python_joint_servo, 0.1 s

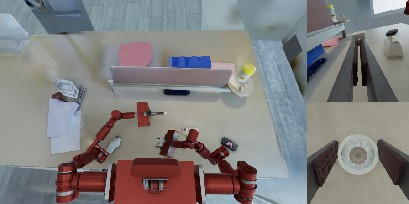R joints 127 -89 -130 -113 41 102 -6, 239 -16 46, 19 54 -82, 94 -34 -1, 49. L joints -108 -92 124 -81 -92 50 93, 425 -44 118, 9 -100 -1, -98 -9 -20, 3. Camera 16 3 1213, 41 1 -91, 2 -100 -1
right.servo_j([2.221, -1.557, -2.277, -1.968, 0.713, 1.780, -0.102])
right.gripper.move(0.049)
left.servo_j([-1.879, -1.614, 2.173, -1.406, -1.608, 0.879, 1.623])
left.gripper.move(0.003)

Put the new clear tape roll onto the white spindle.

right.servo_j([2.260, -1.586, -2.200, -1.998, 0.755, 1.869, -0.055])
right.gripper.move(0.042)
left.servo_j([-1.870, -1.606, 2.187, -1.437, -1.586, 0.854, 1.593])
left.gripper.move(0.000)
